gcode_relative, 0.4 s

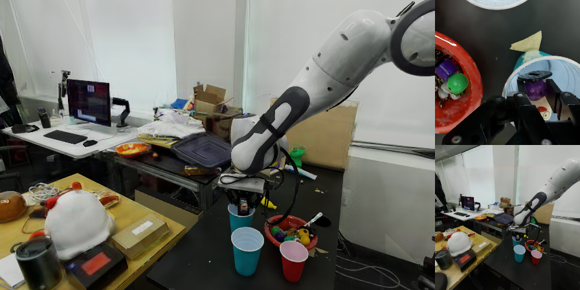R 675 73 108, -4 -2 -100, 87 50 -5, 28. Camera 233 590 618, 70 -62 -36, -66 -75 1

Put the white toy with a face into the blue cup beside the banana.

G91 G1 X-0.3 Y-0.1 Z-7.5 A0.1 B-0.1 C0.1 S0.0
